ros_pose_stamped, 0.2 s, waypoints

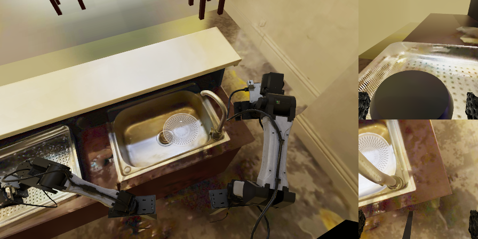R 273 -278 308, 48 -1 -88, 0 -100 1, 94. L 72 780 81, -47 88 -5, 88 47 1, 89. Camera -113 10 963, 49 -2 -87, -8 -100 -2
right_pose: {position: {x: 0.2734, y: -0.2783, z: 0.3076}, orientation: {x: 0.969, y: 0.002, z: 0.245, w: 0.007}}
right_gripper: {position: 0.0940}
left_pose: {position: {x: 0.0723, y: 0.7799, z: 0.0813}, orientation: {x: -0.370, y: -0.625, z: -0.357, w: 0.588}}
left_gripper: {position: 0.0886}

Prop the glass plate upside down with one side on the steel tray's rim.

right_pose: {position: {x: 0.2734, y: -0.2783, z: 0.3076}, orientation: {x: 0.969, y: 0.001, z: 0.245, w: 0.007}}
left_pose: {position: {x: 0.0793, y: 0.7656, z: 0.0912}, orientation: {x: -0.376, y: -0.627, z: -0.351, w: 0.585}}
left_gripper: {position: 0.0898}
